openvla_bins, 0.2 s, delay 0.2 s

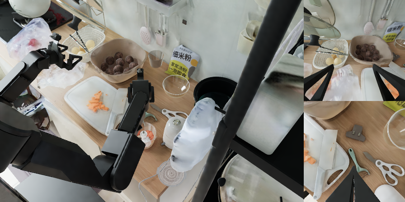R -44 -2 1101, -2 26 97, 100 -4 3, 0. L -352 -213 1167, 61 -30 73, 75 52 -41, 99. Camera 940, 0 -63 -78

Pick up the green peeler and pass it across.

130 132 131 120 116 108 109 128 128 128 128 128 128 252
